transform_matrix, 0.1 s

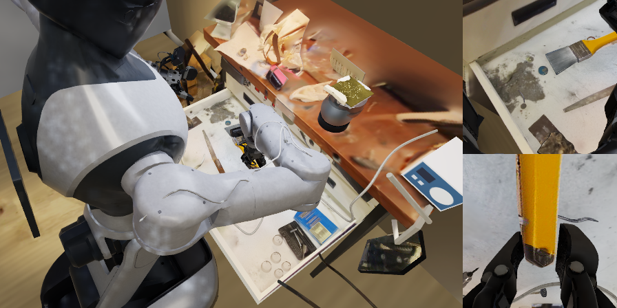R 369 -27 32, 0 -1 -100, 98 -20 0, 32. L 327 294 195, 76 -55 -34, -59 -81 0, 120. Camera -25 -457 933, 32 47 -82, 83 -56 0
right matrix: 0.200 0.980 -0.001 0.369 0.980 -0.200 -0.010 -0.027 -0.010 0.001 -1.000 0.032; gripper: 0.032
left matrix: 0.278 -0.587 0.760 0.327 -0.203 -0.810 -0.551 0.294 0.939 -0.002 -0.344 0.195; gripper: 0.120

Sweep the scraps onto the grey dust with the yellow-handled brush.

right matrix: 0.224 0.975 -0.006 0.368 0.974 -0.224 -0.018 0.016 -0.019 -0.002 -1.000 0.032; gripper: 0.000
left matrix: 0.278 -0.587 0.760 0.327 -0.204 -0.809 -0.551 0.294 0.939 -0.002 -0.345 0.195; gripper: 0.121
